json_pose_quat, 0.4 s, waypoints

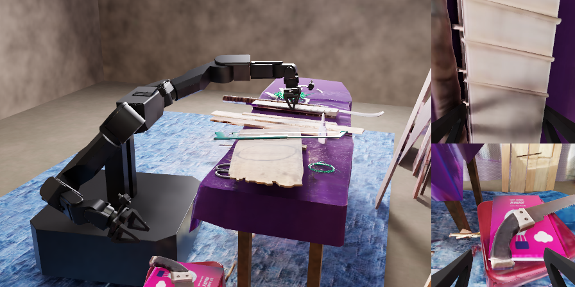R 260 -502 -143, 93 -7 -37, -8 -100 1, 74. L 702 457 41, 14 -8 -99, -12 -99 6, 78. Base. Camera 740 -1790 661, -17 92 -34, 98 18 0
{"right": {"position": [0.260, -0.502, -0.143], "rotation": [0.026, 0.826, -0.028, 0.562], "gripper": 0.074}, "left": {"position": [0.702, 0.457, 0.041], "rotation": [0.036, 0.995, -0.060, 0.074], "gripper": 0.078}, "base": [0.000, 0.000, 0.000]}

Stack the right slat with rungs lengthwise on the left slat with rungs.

{"right": {"position": [0.260, -0.501, -0.143], "gripper": 0.075}, "left": {"position": [0.695, 0.457, 0.074], "rotation": [0.031, 0.997, -0.042, 0.061], "gripper": 0.079}}
